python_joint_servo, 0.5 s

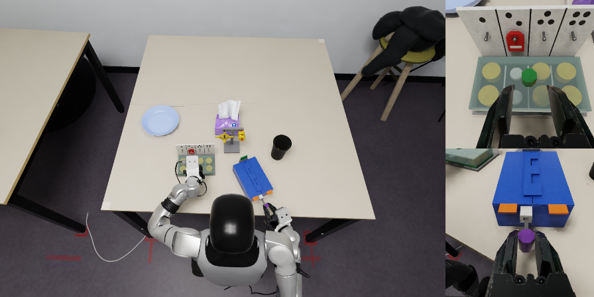R joints 36 -14 -10 -40 13 11 36, 183 -150 55, 84 41 -35, 44 -90 -1, 16. L joints -31 48 -17 -24 -86 44 61, 347 155 76, 81 5 -58, 6 -100 -1, 36. Camera -117 40 1077, 48 0 -87, 2 -100 1
right.servo_j([0.635, -0.252, -0.166, -0.695, 0.234, 0.190, 0.632])
right.gripper.move(0.016)
left.servo_j([-0.540, 0.843, -0.304, -0.413, -1.494, 0.772, 1.066])
left.gripper.move(0.036)

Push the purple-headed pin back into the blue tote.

right.servo_j([0.557, -0.256, -0.130, -0.701, 0.209, 0.263, 0.593])
right.gripper.move(0.000)
